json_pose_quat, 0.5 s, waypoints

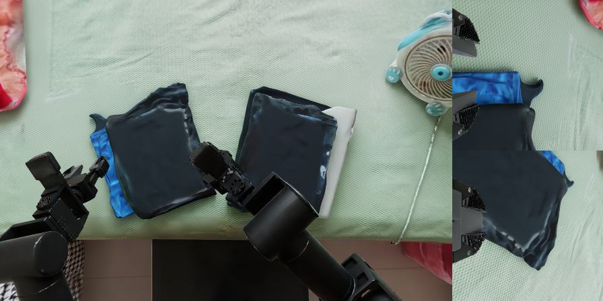R 378 67 110, 47 49 -74, 72 -70 -1, 0. L 359 383 76, 53 17 -83, 31 -95 1, 46. Camera 299 -13 871, 11 1 -99, -3 -100 -1
{"right": {"position": [0.378, 0.067, 0.110], "rotation": [0.144, -0.858, -0.363, -0.333], "gripper": 0.000}, "left": {"position": [0.359, 0.383, 0.076], "rotation": [0.043, -0.944, -0.151, -0.290], "gripper": 0.046}}

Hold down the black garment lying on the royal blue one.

{"right": {"position": [0.381, 0.085, 0.088], "rotation": [0.145, -0.854, -0.373, -0.332]}, "left": {"position": [0.363, 0.380, 0.065], "rotation": [0.047, -0.945, -0.162, -0.281], "gripper": 0.045}}
